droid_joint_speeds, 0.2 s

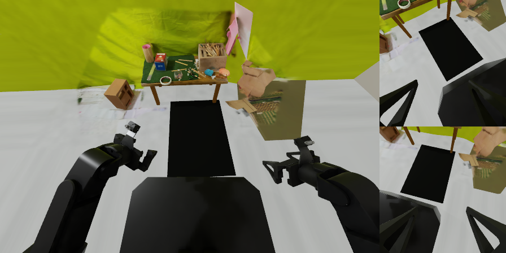R joints 35 24 -17 -131 -32 13 61, 332 -285 174, 59 18 -79, 29 -96 0, 99. L joints -20 -22 1 129 26 -14 -70, 379 201 175, 54 -29 -79, -47 -88 0, 99. Torso joints 260. Base. Camera 220 27 605, 50 0 -87, 0 -100 0

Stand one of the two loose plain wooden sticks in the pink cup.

[0.00, 0.00, 0.00, 0.00, 0.00, 0.00, 0.00, 0.01, 0.00, 0.00, 0.00, 0.00, 0.00, 0.00, 0.00, 0.01, 0.000, 0.049, 0.013, 0.00]
